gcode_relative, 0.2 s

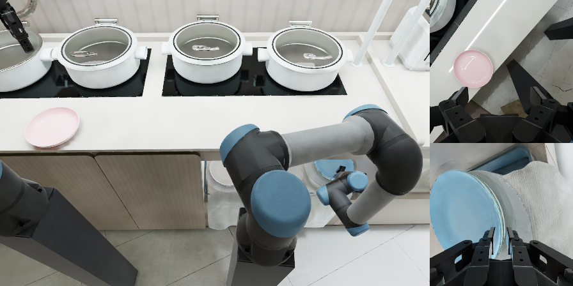R 485 -749 121, 51 -8 -86, -85 12 -52, 17. L 326 325 916, -2 0 -100, -68 -73 2, 85. Camera -243 -224 1323, 59 6 -80, 10 -99 0

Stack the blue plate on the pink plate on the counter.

T1 G91 G1 X0.5 Y-0.3 Z-1.8 A0.0 B0.0 C0.0 S17.2
